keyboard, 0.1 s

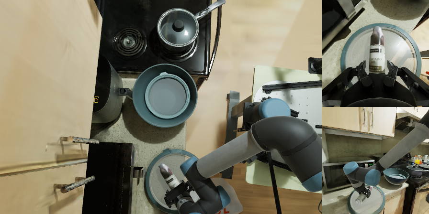R 62 1288 -169, -21 92 32, 82 -1 57, 68. Camera 1325, 0 99 16, 100 0 0

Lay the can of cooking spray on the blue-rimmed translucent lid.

> r7 z17
